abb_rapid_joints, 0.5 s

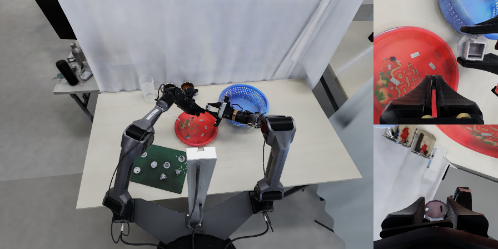R joints -1 118 -57 -68 -63 8, 442 -117 161, 53 82 -21, -82 43 -38, 33. L joints -31 132 -117 -28 60 13, 428 -57 137, 10 -52 -85, -56 -73 38, 8. Camera -161 35 972, 53 -3 -85, -6 -100 0
T_ROB_R: MoveAbsJ [-0.7,117.7,-56.5,-67.7,-63.1,8.1], vmax, fine, tool0;
T_ROB_R: g_MoveTo 32.6;
T_ROB_L: MoveAbsJ [-30.8,132.4,-116.9,-27.8,60.0,12.7], vmax, fine, tool0;
T_ROB_L: g_MoveTo 7.7;

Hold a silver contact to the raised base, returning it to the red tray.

T_ROB_R: MoveAbsJ [-7.1,111.5,-52.1,-65.6,-52.7,16.4], vmax, fine, tool0;
T_ROB_R: g_MoveTo 0.0;
T_ROB_L: MoveAbsJ [-35.2,129.7,-104.7,-12.6,53.3,7.6], vmax, fine, tool0;
T_ROB_L: g_MoveTo 0.0;
